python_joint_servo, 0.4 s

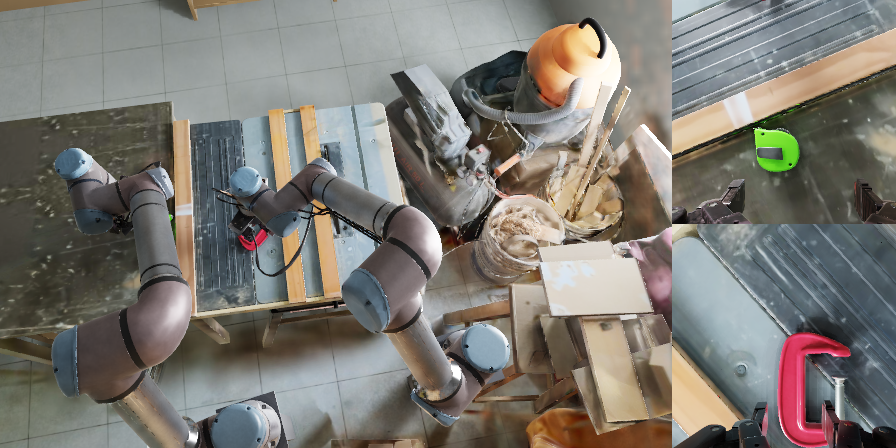R joints 118 -55 87 -122 -90 81, 535 133 57, 0 0 -100, 79 61 0, 47. L joints 94 -63 84 -110 -95 -53, 643 464 151, -1 -8 -100, -85 53 -3, 88. Camera -69 95 1512, 35 -11 -93, -30 -95 0
right.servo_j([2.063, -0.957, 1.512, -2.129, -1.563, 1.417])
right.gripper.move(0.047)
left.servo_j([1.648, -1.096, 1.470, -1.917, -1.658, -0.929])
left.gripper.move(0.088)

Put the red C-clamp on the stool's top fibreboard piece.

right.servo_j([2.063, -0.903, 1.539, -2.205, -1.563, 1.417])
